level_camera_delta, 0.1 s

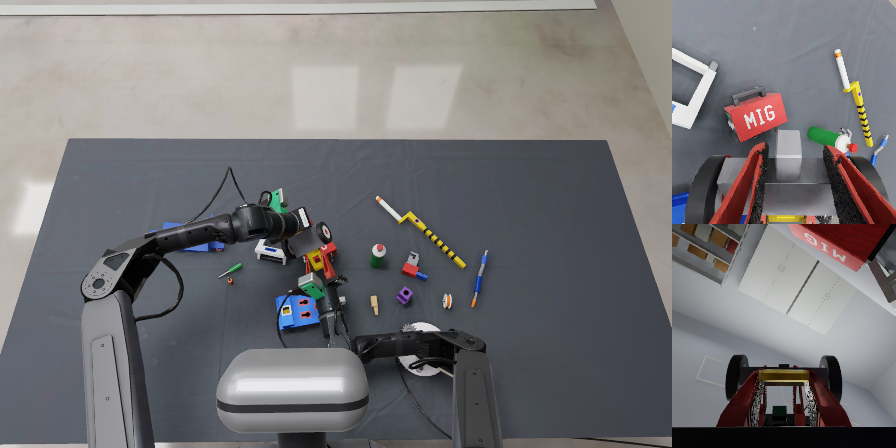R -27 1044 423, -25 -3 97, -84 51 -20, 36. L -63 1000 488, 40 83 39, 84 -50 20, 37. Camera 1208, 2 89 45, 100 -2 0

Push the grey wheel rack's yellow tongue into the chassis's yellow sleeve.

R500500500500500500464 L487480492500499501501
